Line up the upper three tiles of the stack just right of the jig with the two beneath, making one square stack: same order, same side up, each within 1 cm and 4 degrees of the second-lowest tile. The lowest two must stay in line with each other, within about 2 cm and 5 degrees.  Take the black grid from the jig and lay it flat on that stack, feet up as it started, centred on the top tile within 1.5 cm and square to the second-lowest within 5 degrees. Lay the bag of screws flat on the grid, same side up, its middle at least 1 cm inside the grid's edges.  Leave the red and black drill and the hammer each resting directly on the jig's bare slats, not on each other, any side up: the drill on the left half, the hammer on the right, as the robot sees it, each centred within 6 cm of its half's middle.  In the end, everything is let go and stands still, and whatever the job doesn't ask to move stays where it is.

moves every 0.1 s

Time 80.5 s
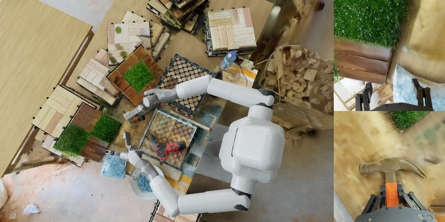C581 R452869296457585471443500582020e553778327 L415854240430571510570570489072e514774183

R491477493 L503473488502507501500
R492468493 L504479481502511503500
R493466494 L507491470502512503500
R495467495 L510496471502514503500
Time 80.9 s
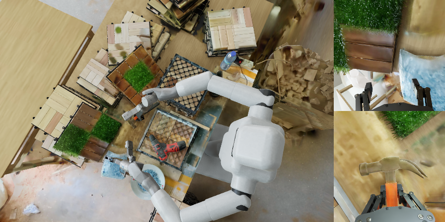C581 R452860295458586471443500582020e553774331 L418846230431568523565573480072e517768166

R495474496 L508499477501510502500
R500479495498504502490 L507499477502510502500e515500471
R507481494498508502490 L509498475503514503500e518500468
R507484491498505502490 L507501474502510502500
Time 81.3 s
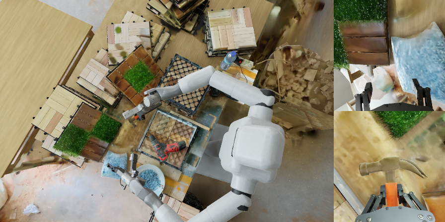C581 R454855296456586474449499586020e556773336 L420846220433565535559576472072e523767154

R512488489498507502490 L507501476502510502500
R518490490498512502490e522524515 L509500474502514503500
R517492490498509501490e519522510 L506502471501509502500
R517492488497510501490 L506501473502509502500
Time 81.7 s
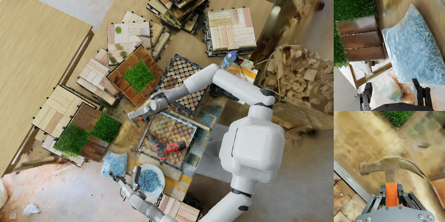C581 R462853294452586482462498593020e564781342 L424846209438561549550579464072e528765146

R519491490498514502490 L509500473502514503500
R517493490497510502490 L505502471501509502500
R520494489497511501490 L505503473501509502500
R524492492498516502490 L508503473502513503500
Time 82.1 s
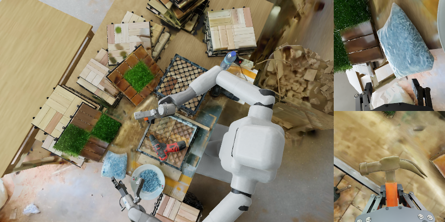C581 R471852293449586492481498598020e571790343 L427847199445557561539582458072e531766143

R528492488498517502490e519522498 L505509472501509502500
R529493488498517501490e516519496 L503513481500506501500
R529493490498517502490 L503516497501504500500
R530493489498518502490 L501519501
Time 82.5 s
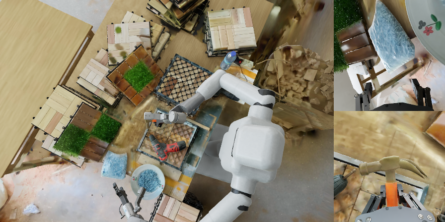C581 R484852290448585506507498600020e577796342 L428852191448556565535583456072e530769145

R531494489498518501490 L501520505
R530494488497517501490 L501520505
R526496493499515501490 L502520505e498517510
R518494503504513503490e452426510 L502520504e498517510
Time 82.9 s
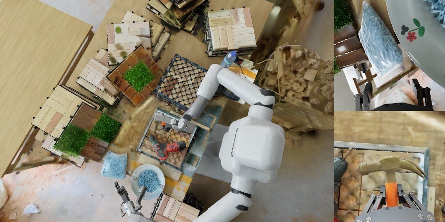C581 R497853286452587513530502595020e571787345 L429859191449557565535582455072e528774149

R509503503504508503490 L500518505
R503509499502504502490 L500516505
R503511498499503501490e492494494 L501512505
R501509498e491489495 L501508504
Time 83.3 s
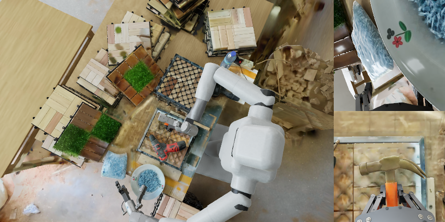C581 R502858286452585520537500593020e563777344 L429866191448556565535583456072e527780154

R496505500 L501507504
R496506499 L501506504
R497505498 L501505504
R497504498e491490494 L501504505
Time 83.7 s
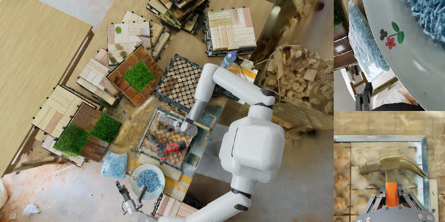C581 R501861287452585520537499593020e562777343 L429868191448556565535583456072e527781156

R497502498e489487494 L501504505
R495499500 L501504505
R496501500 L501504504
R497502499 L501503505
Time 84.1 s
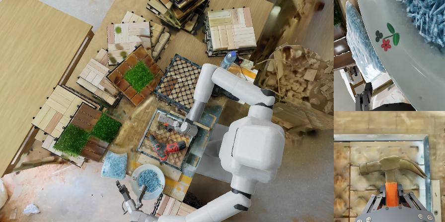C581 R501863286451585520537500593020e560774342 L429869191448556565535583456072e526783157

R498501499e495495496 L501502505
Re495495496 L501500505
L501500504
L501500504
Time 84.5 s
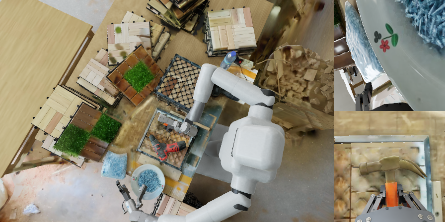C581 R500863286450585520537500593020e559772341 L429870191449556565535583456072e526783158

L501500504
L501500505
L501500505
L501500504
L501500504
L501500505
L501500505
L501500504
L501500504
L501500504
L501500505
L501500505
L501499504
L501499504
L500500503
L500500503
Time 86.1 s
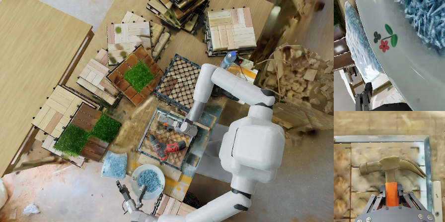C581 R500863286450585520537500593020e559772341 L429870191449556565535583456072e526783158

L500499504
L501500505
L501500505
L501499505
L500499504
L500499503
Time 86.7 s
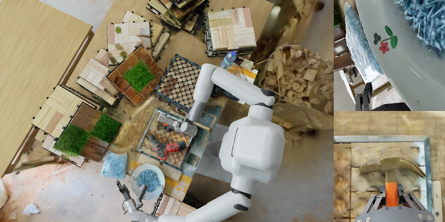C581 R500863286450585520537500593020e559772341 L429870192449556565535583456072e526783157

L500499503
L500499504
L500499503
L500499503
R500501500500501499528 L499499505
R500501500500501499528 L499499507
R500500499500501500523 L498499512
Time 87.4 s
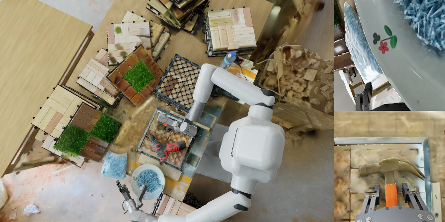C581 R500863287451584521538500593042e558772341 L429870192449557564535582455072e526783158

R502502498499501500507 L497499517
R503498498e496492498 L496498521
R504493498e495489499 L495498522
R503481498 L495497523
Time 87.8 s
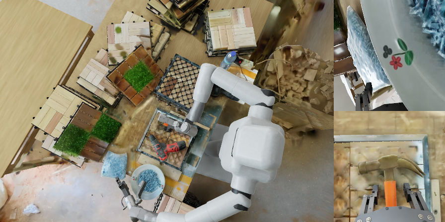C581 R501861286451585520538500593046e558769341 L427870198449557564535582455072e525784160

R500470498 L495498523
R494463502501500504500 L496497520
R490461505502500506500 L497498518
R491469504501500505500 L497497513
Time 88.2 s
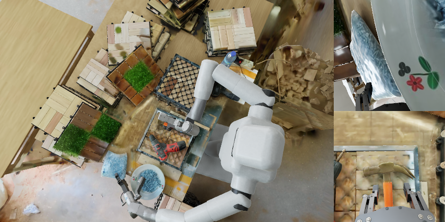C581 R500850288449583522537499593046e558764343 L426870203449557564535582455072e524784161

R488471507501500507500 L498498511
R484469512503500509500 L498498509
R483468514504501510500e499474503 L498498508
R485470516503500510500e500472504 L499498506501500500460
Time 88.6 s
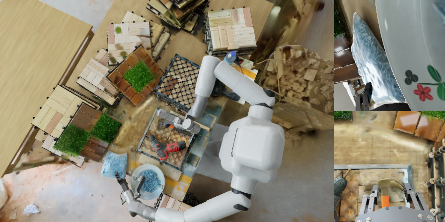C581 R494837293438575525537499593046e558756346 L426870205449557565535582456066e524784162

R485470518503499510500 L499497505501500501460
R486472519503500509500 L500497505501501500460
R491478523502500507500 L501500503500501500460
R495481529501500506500e516477515 L501501503500501500461
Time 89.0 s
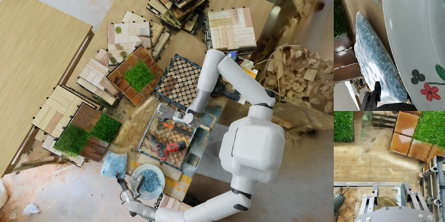C581 R490828302430566527536500593046e563749350 L425869205448556565534583456040e524784162

R498485529501500504500e516476513 L501501503500500500461
R500487531501500503500 L501501503500500499461
R503490534501500502500 L501501503
R504491536 L501501503
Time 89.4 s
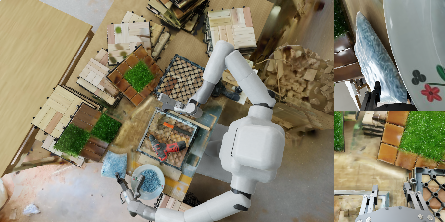C581 R490824315428563527534499594046e571742358 L425869205448556565535583457040e524784162

R502493521500500501500 L501501503
R502493522 L501501503
R503492528499499502500 L501501503
R504491537 L501501503
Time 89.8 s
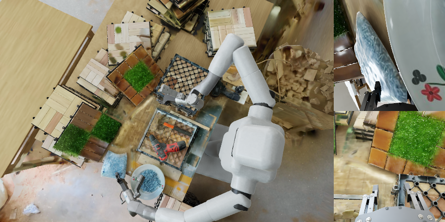C581 R491823324426563526533500594046e580741363 L425869205448556565535583457040e524784162

R503494522500500501500 L501501503
R501493522e526508511 L501501503
R502492528500499502500e535511514 L501501503
R504492537 L501501503
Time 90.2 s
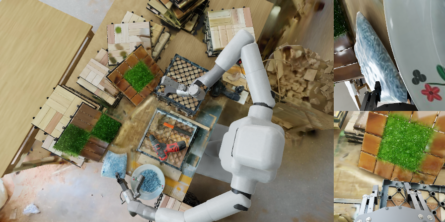C581 R493821337425562525531499595046e594743369 L425869205448556565535583457040e524784162

R502494522 L501501503
R501492523500501502500 L501501503
R502491529500499503500e532509506 L501501503
R503490538e537511506 L501501503
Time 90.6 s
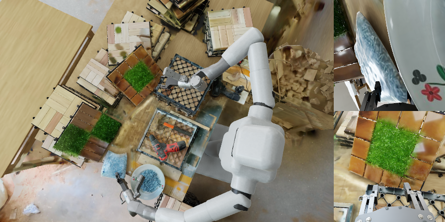C581 R494819346424560524530499595046e604744372 L425869205448556565535583457040e524784162

R502494523 L501501503
R501492523500500502500 L501501503
R501491529 L501501503
R502490537500501502500 L501501503
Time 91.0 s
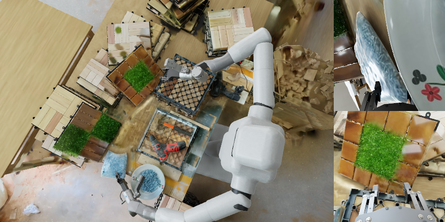C581 R495817359424560523529500596046e615746372 L425869205448556565535583457040e524784162

R501492523 L501501503
R501493519 L501501503
R500493517500500502500 L501501503
R500493519 L501501503
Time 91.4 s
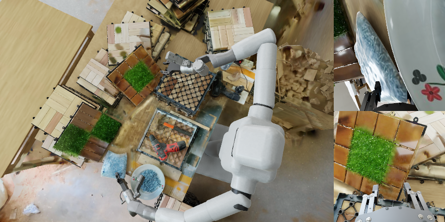C581 R496816367423559523529500596046e620747372 L425869205448556565535583457040e524784162

R500494515 L501501503
R499494512500500502500 L501501503
R498494509 L501501503
R499495506 L501501503
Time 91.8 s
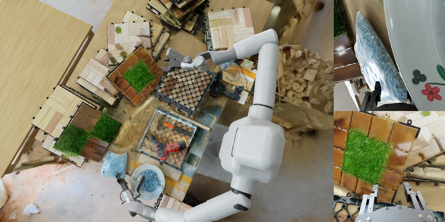C581 R497815371422559523529500596046e623748372 L425869205448556565535583457040e524784162

R499495505 L501501503
R498494506 L501501503
R498494507 L501501503
R498494507 L501501503
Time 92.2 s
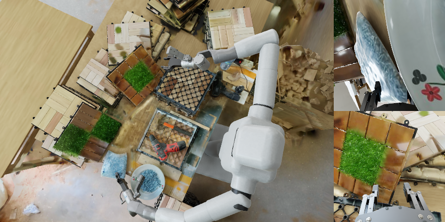C581 R497815373423559523529500596046e624748372 L425869205448556565535583457040e524784162

R498494505 L501501503
R497494502 L501501503
R497494500 L501501503
R497495500 L501501503
R497495500 L501501503
R497495500 L501501503
R497495500 L501501503
R497495500 L501501503
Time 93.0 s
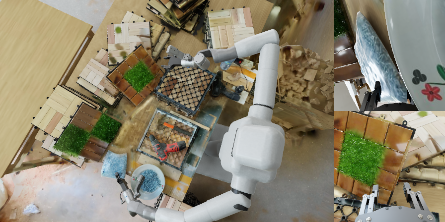C581 R497815374422559523529500596046e624748372 L425869205448556565535583457040e524784162

R498496500 L501501503
R498497500 L501501503
R499498500 L501501503
L501501503
L501501503
L501501503
L501499503501501501490
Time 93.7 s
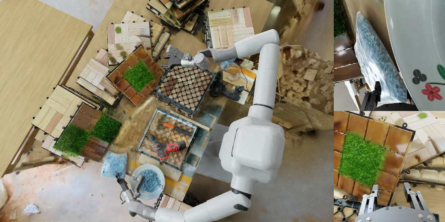C581 R497814374422558523529500596046e624748372 L425869205448556565535583457040e524784162

L501497503502501502490
L501492503505500504490
L501487503508500506490
L501482503510501507465
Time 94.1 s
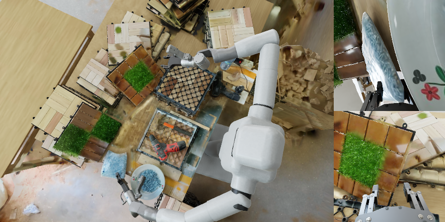C581 R497814374422558523529500596046e624748372 L425867206446549568530587461033e525784161

L500479503511500508468
L500478504512499508472
L501477505512500509475
L501476506512500509478
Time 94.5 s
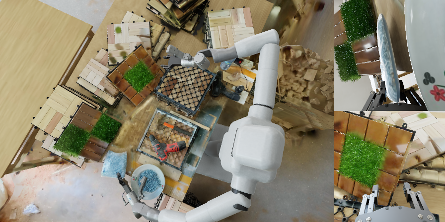C581 R497814374422558523529500596046e624748372 L427860207442531575519595475020e527787160

L500474507513499509480
L498468510514499510482
L499468511513499510484
L499465511511499508484
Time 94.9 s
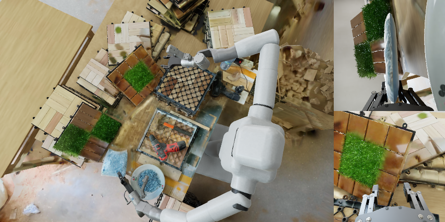C581 R497814374422558523529500596046e624748372 L429853211440515578508599488017e528788159

L501464512510499507484
L499462509509499506490
L498460510508499505490
L497467507506499504490
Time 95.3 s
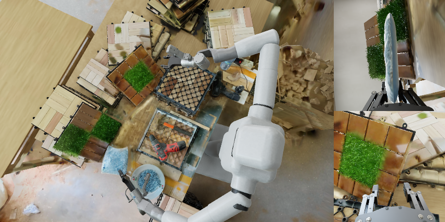C581 R497814374422558523529500596046e624748372 L432845215439507579504600494017e530785154

L496473505505499504490
L495480502504499503490
L494482501504499502490
L493483500504499502490
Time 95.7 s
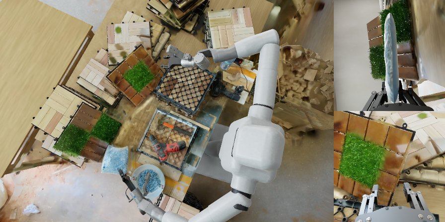C581 R497814374422558523529500596046e624748372 L432843215439507579504600494017e530783152

L493483501504499503490
L493483501504499503490
L493483501504499503490
L493483502504499503490
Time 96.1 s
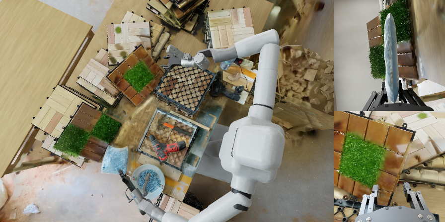C581 R497814374422558523529500596046e624748372 L432843215439507579504600494017e530783152

L494483502504499503490
L497480505504499503490
L499476508504500503490
L506467515505502503490
L511460521505503503490
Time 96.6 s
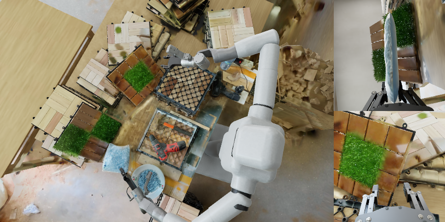C581 R497814374422558523529500596046e624748372 L436839219441506580503600495017e531780149

L517454528505505503490
L520450532505505503490
L519455531505505503490
L518463529505505503490
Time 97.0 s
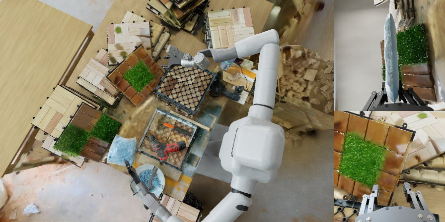C581 R497814374422558523529500596046e624748372 L445828230447505585503600496017e534774143

L516470526505505503490
L517474527505506503490
L518478529504506503490
L520480530504506502490e501504500
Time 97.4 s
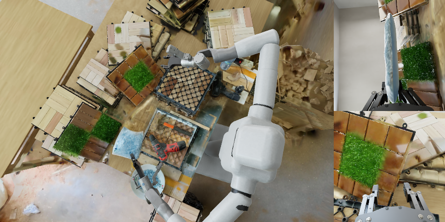C581 R497814374422558523529500596046e624748372 L454825240454504589502600496017e534773142

L511482520504504502490e502505500
L511482521505504502490
L515483526505505502490
L523482534505507501490
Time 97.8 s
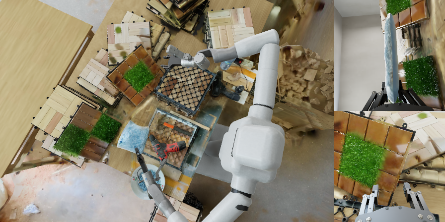C581 R497814374422558523529500596046e624748372 L461824249461503592501600498017e534775143

L515483523504505501490
L513484521504504502490
L516484526504505502490
L524483534505508501490
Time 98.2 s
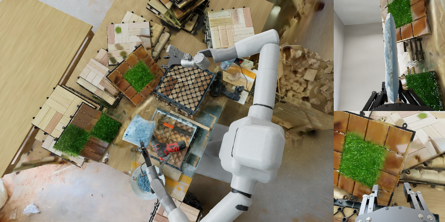C581 R497814374422558523529500596046e624748372 L467823256466502594501600498017e533776144

L515483524505505501490
L513483522504505502490
L517484527504506502490
L524483534505507501490
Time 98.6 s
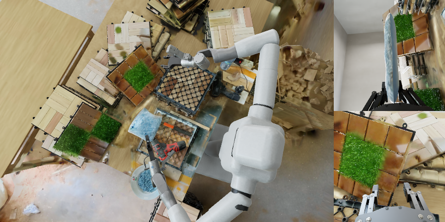C581 R497814374422558523529500596046e624748372 L475823267475501597501600499017e531778147

L516483523505505501490e498508506
L514484521504505501490e499508506
L516483526504505501490
L523482533505507501490
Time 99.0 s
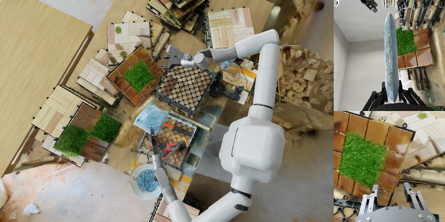C581 R497814374422558523529500596046e624748372 L483822276482501598501600499017e530781150

L516482523505505501490
L515483522505504501490
L518484526504505501490
L526483533505508501490
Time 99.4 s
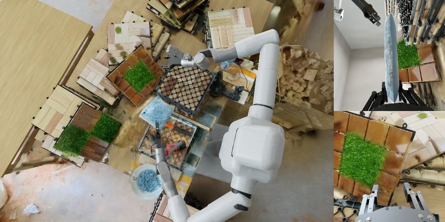C581 R497814374422558523529500596046e624748372 L490822285489500599501600500017e528783155

L517484522505506501490
L514484521504505500490
L516484526504505501490
L524482532505507501490
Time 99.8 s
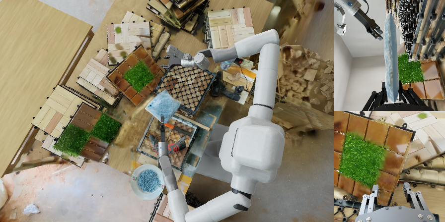C581 R497814374422558523529500596046e624748372 L497821293496499600500600501017e526785160

L516484522505505500490e498508512
L514485520504504500490e499509512
L517484526504505500490
L524482532505507500490
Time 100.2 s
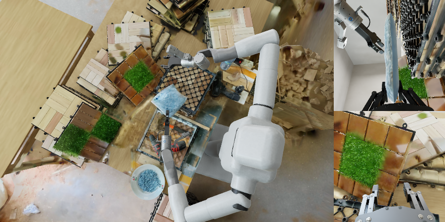C581 R497814374422558523529500596046e624748372 L504821302503499600501600501017e525788165

L515482521505505501490
L513487520504505501490
L517491526504506500490
L518488522505505499490
